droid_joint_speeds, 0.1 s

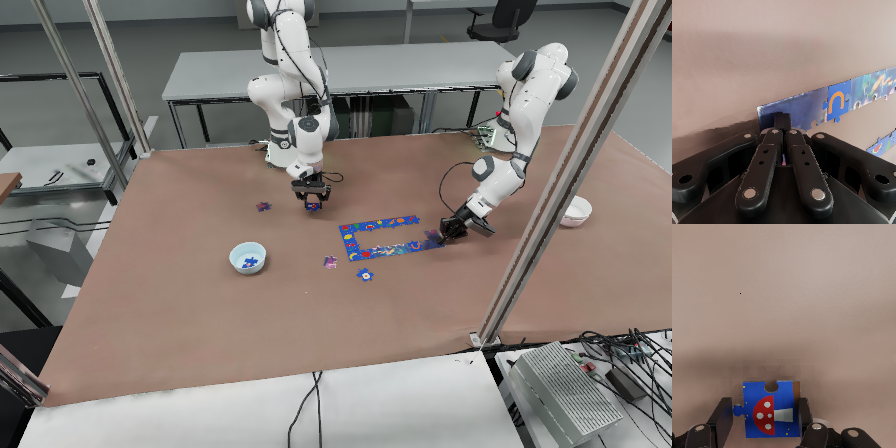R joints 19 5 -4 -160 4 165 22, 362 -433 39, -1 0 -100, -19 -98 1, 53. L joints -20 56 -22 -87 -29 157 -6, 587 6 16, 1 -57 -82, 1 -82 57, 0. Camera 1492 -486 987, -73 9 -68, 12 99 0

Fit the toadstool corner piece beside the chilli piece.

[0.28, 0.13, 0.01, 0.21, -0.13, -0.09, 0.89, 0.51, 0.00, 0.00, 0.00, 0.00, 0.00, 0.00, 0.00, 1.00]
